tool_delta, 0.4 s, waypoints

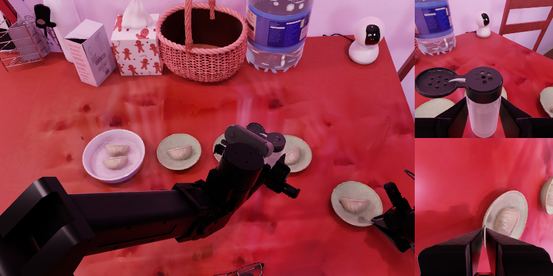R 306 684 310, -36 79 50, -45 -61 65, 5. L 108 598 416, 56 37 74, 80 1 -60, 38. Camera 708, -3 79 61, 100 3 0

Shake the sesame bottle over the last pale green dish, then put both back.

R500500501500500500495 L492379457493503502462
